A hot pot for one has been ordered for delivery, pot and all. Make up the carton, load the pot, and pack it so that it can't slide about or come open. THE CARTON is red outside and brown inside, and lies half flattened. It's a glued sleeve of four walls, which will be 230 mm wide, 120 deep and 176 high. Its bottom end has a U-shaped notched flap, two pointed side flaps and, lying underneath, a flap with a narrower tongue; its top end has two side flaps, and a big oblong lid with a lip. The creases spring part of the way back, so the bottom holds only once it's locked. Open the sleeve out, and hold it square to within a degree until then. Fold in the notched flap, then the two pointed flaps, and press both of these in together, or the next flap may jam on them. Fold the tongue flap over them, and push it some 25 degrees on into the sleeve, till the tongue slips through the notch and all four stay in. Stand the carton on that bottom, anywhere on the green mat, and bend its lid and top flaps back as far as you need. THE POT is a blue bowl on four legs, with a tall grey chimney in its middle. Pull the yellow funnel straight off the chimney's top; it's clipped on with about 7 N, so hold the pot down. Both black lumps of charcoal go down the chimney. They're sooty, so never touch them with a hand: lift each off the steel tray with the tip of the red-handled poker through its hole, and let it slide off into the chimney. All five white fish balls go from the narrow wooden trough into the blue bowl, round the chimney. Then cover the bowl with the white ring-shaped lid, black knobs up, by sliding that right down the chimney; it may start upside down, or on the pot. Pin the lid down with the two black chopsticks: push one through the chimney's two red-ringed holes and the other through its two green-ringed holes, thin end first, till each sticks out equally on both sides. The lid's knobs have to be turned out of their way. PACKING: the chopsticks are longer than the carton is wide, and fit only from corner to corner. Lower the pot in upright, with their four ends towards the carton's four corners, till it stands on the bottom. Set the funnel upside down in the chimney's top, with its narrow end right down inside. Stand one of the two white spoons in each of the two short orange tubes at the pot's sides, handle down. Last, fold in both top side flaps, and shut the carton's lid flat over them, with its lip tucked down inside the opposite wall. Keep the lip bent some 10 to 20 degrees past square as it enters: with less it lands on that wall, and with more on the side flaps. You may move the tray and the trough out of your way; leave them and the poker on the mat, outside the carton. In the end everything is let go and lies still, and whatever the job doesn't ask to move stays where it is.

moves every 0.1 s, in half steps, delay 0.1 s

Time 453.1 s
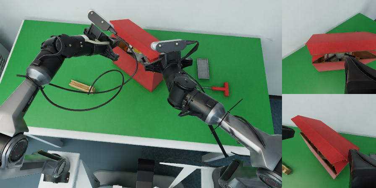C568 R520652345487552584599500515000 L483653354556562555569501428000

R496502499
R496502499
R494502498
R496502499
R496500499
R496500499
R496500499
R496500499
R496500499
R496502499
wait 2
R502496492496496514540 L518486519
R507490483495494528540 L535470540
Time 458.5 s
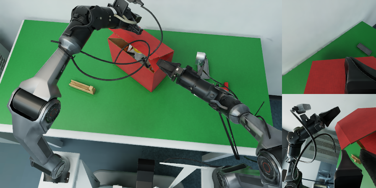C568 R517655337419503558522594526030 L501648375556562555570501428000

R468500529488504507500
R480502520493504502500
R491502510
R495502505
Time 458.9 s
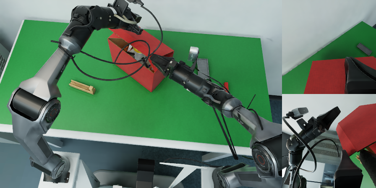C568 R512655341419502558517596521030 L501648375556562555570501428000

R497504503498502499470
R498504501498502501470
R499504502498502499484
R500504500
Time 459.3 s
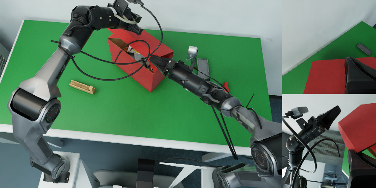C568 R511655341418502558517596521002 L501648375556562555570501428000

R499504502
R499504502
R501508502509504490498 L495510495
R499512502522504481498 L488518491
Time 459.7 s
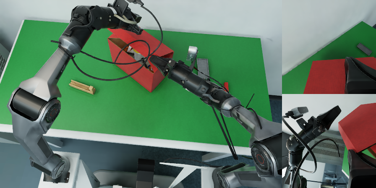C568 R511655341418502558517596521002 L501648375556562555570501428000

R499516502530504471498 L483526485
R501518502535504468498 L482522481
R502520501535504468498 L482518481
R502520501535504468498 L482516481
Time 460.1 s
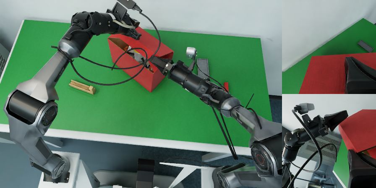C568 R511656341419504558530588536002 L500653373555563555570501429000

R502520501535504468498 L482518481
R502520501535504468498 L482518481
R501518502535504468498 L488510484
R503518503537504469498 L492502490
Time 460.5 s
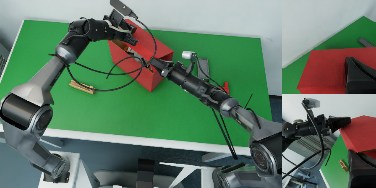C568 R511658341420506559544573552002 L497657370555562555570501428000

R503516503537504469498 L495496495
R503516503537504469498 L497494495
R501514502535504468498 L497494495
R501512502535504468498 L497494495
